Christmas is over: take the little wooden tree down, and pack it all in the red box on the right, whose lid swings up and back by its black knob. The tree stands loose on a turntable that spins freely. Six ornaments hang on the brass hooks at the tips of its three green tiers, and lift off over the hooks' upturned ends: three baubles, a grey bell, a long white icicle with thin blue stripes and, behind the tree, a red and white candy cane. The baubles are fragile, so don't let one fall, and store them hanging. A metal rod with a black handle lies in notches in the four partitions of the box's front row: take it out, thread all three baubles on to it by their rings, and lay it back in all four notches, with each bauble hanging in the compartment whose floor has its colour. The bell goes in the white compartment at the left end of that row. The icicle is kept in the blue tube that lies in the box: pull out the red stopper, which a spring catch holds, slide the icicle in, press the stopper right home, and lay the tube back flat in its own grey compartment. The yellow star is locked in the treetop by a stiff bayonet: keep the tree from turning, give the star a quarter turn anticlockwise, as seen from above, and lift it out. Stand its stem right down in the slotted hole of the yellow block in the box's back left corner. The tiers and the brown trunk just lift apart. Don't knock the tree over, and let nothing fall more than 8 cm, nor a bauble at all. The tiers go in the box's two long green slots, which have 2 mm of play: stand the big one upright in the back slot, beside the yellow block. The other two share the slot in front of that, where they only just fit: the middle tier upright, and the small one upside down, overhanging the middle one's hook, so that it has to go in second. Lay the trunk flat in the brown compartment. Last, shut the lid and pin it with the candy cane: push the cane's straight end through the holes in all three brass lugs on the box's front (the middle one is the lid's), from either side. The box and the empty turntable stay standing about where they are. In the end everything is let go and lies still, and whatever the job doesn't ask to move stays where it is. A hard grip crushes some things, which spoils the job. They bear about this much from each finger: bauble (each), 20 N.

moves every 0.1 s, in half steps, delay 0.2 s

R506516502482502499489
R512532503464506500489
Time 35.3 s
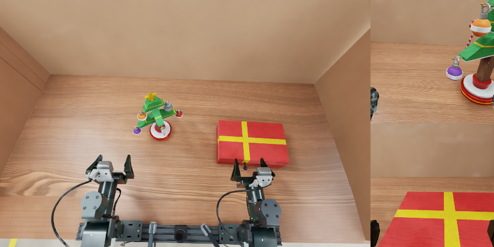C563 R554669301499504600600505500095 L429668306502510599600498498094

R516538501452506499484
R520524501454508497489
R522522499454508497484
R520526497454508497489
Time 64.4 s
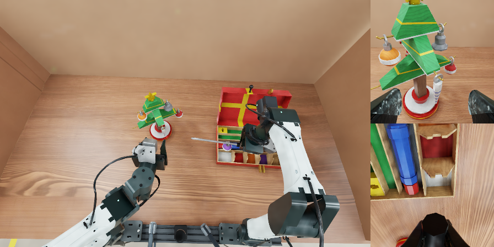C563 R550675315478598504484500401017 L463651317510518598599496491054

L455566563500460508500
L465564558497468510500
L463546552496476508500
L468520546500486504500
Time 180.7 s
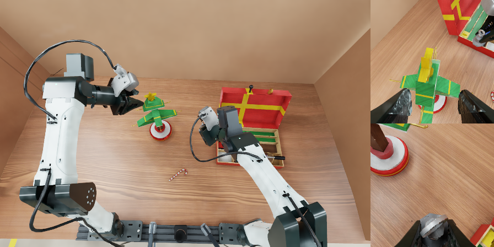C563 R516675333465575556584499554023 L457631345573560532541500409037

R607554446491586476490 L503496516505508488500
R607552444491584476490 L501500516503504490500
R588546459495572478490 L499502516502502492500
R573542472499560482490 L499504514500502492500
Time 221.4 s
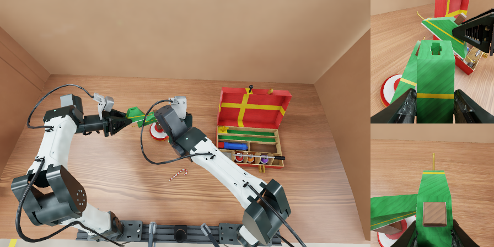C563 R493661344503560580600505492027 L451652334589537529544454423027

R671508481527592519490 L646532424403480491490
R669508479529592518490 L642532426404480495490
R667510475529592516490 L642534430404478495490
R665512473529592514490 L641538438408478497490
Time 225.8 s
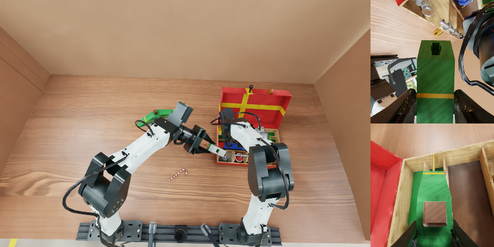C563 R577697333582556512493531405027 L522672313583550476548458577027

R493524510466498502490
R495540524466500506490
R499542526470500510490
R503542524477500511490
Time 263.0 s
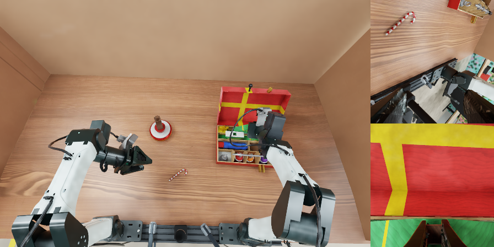C563 R575689347510571570599495491014 L461665295578562492562424520045

R506510500508502500490
R506510502508502500490
R506510502
R506512502
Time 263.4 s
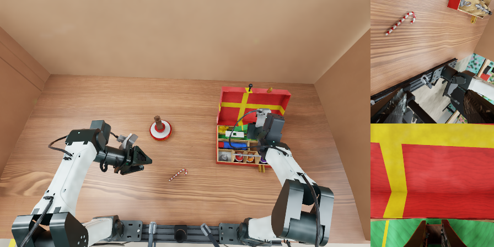C563 R574691347510568572599495491014 L461665295578562492562424520045

R508516500
R508518498
R508514500
R508512498502500502490
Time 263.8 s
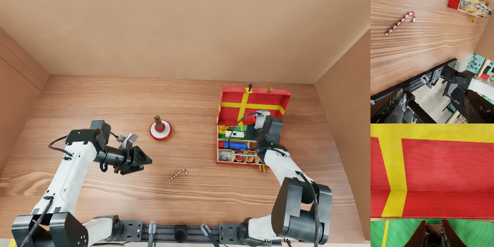C563 R574693347510568573599495491014 L461665295578562492562424520045

R510514497502500504490
R510512497
R510514497500500508490
R512514497501500510490
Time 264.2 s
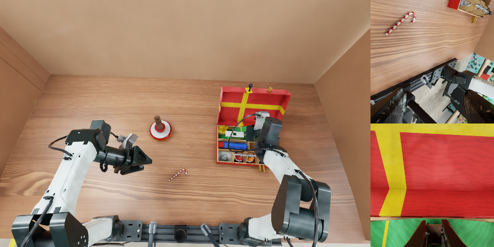C563 R575695347510567573600496491014 L461665295578562492562424520045

R510510497503500510490
R506506498502500506490
R504504498
R504504498
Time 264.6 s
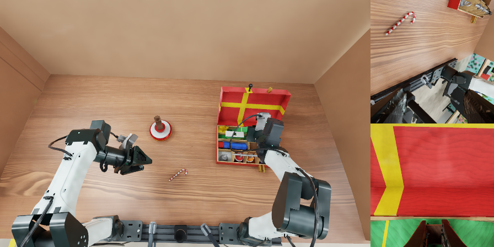C563 R575696347507568573600499491014 L461665295578562492562424520045

R504504498
R504504498
R504502498
R504502498
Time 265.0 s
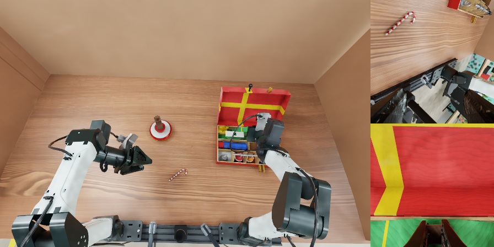C563 R575697347507567574600500491014 L461665295578562492562424520045

R506502498
R506502498
R504502498
R504502498
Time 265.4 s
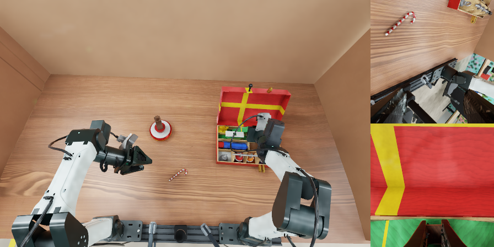C563 R575697347506567574600501492014 L461665295578562492562424520045

R504502498
R504502498500502500514
R504502498500502500507
R504502498
R508504496
R508504496
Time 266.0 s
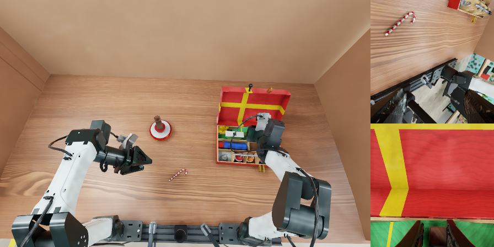C563 R575696347504566575600502493021 L461665295578562492562424520045

R506504498
R506502498
R504466498
R500428498498500496500
R456410502508496496500
R409396517524486499500
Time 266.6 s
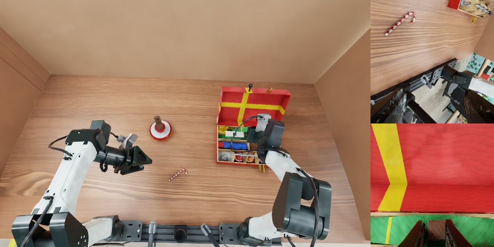C563 R575698344505572569600502491020 L461665295578562492562424520045

R357414516530478502508
R324450504526474507508
R315480490521476509508
R319486486519478509505
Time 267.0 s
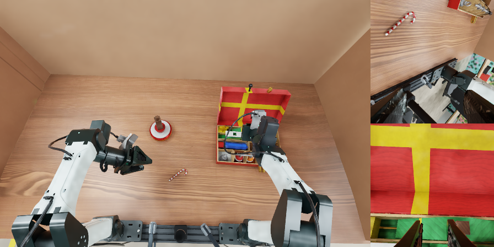C563 R560687346503563578600499497027 L461665295578562492562424520045

R323480486519478511507
R327478485521480511505
R327482483519480509507
R325498479514480507505
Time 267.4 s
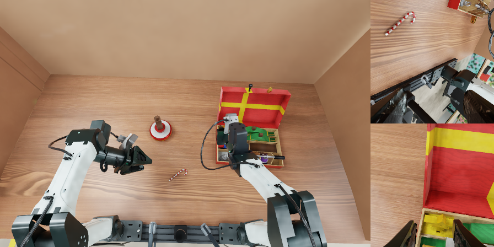C563 R532685344492554584600500510036 L461665295578562492562424520045

R327506479512480507507
R327500481514480507505
R325488487516480507507
R319476492521480509505
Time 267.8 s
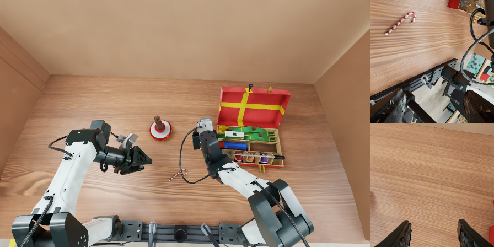C563 R505688340482548586598500521044 L461665295578562492562424520045

R333472493519480509506
R347476490517482509500
R377476493513484509500
R395476492510486507500
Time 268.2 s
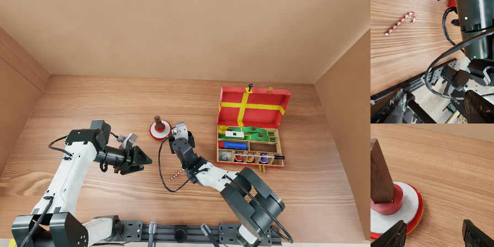C563 R481689340474540588596499529052 L461665295578562492562424520045

R427476492508488508500
R446474493506490508500
R456476492504490508500
R458476492504488508500
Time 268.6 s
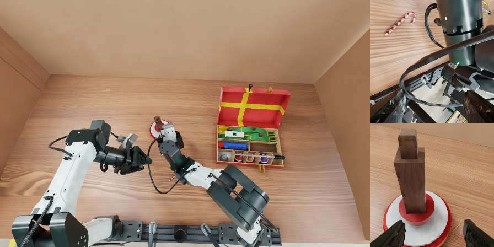C563 R473688340472537589595498531052 L461665295578562492562424520045

R456478492502488508500
R456478492502488506500
R462484492502488506500
R473494491500490504500
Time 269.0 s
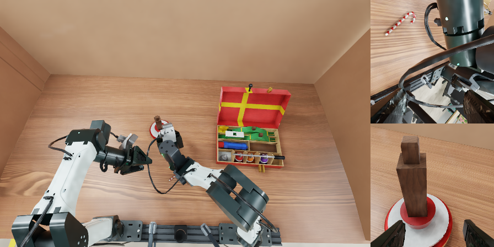C563 R471686340471535589595499531052 L461665295578562492562424520045

R486502495498494500500
R492500498
R496496498
hold
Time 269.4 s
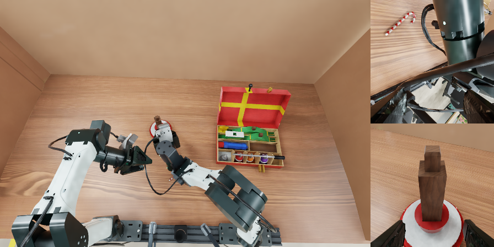C563 R468686339467534588594500535052 L461665295578562492562424520045

hold
hold
hold
hold
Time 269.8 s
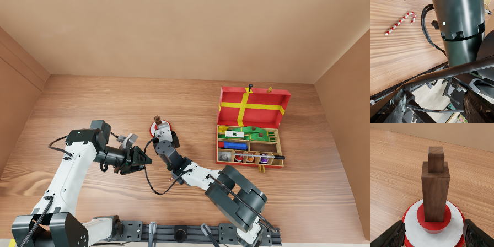C563 R468686339467535588594500535052 L461665295578562492562424520045

R494508530
R485518563
R484528571500500500500
R495534564
R504520540
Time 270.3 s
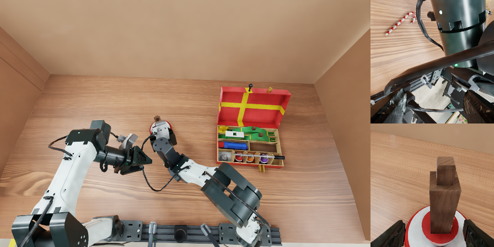C563 R463687344465534587593502536052 L461665295578562492562424520045

R505508524
R509502514
R511504513
R513506513
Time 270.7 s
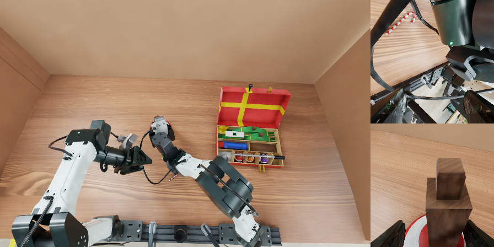C563 R462689348465534587593502536052 L461665295578562492562424520045

R513506513
R513508511
R508506506
R502502502
hold
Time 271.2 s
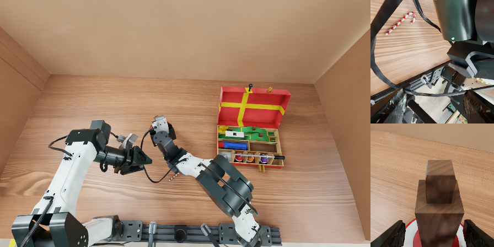C563 R464690349466535587593501536052 L461665295578562492562424520045

hold
R500500500502500500460
R500500500502500500460
R500502500500500500468
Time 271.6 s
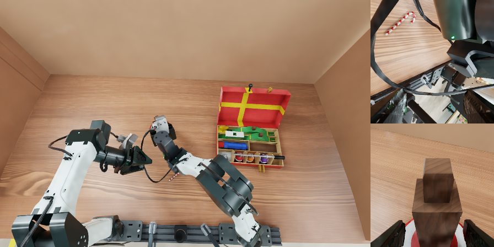C563 R464690349466535588593500536032 L461665295578562492562424520045

R500500500500500500475
R500500500500500502475
R500500500500500502475
R500486500502500504490
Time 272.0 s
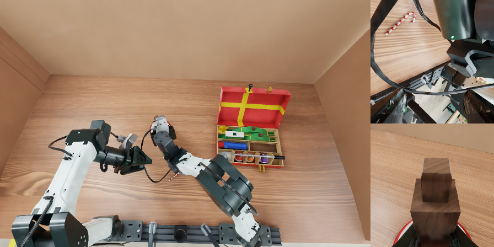C563 R464690350466534588593500536026 L461665295578562492562424520045

R500472500504500506490
R502458500506500508490
R502444500509500510490
R502430500511500511490
R502416500513500513490
R502402500515500515490
R504392500515500517490
R504404500515500515490
R504420498513500513490
R549444485493516520490
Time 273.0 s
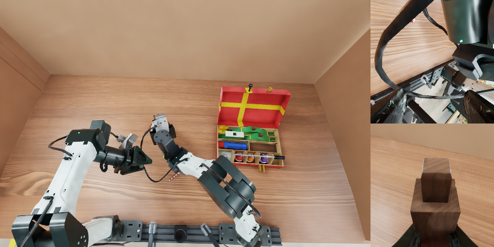C563 R464683350465530589593502536026 L461665295578562492562424520045

R597462473474532531490
R634466467462544542490
R647464470461554550490
R646472468459558554490
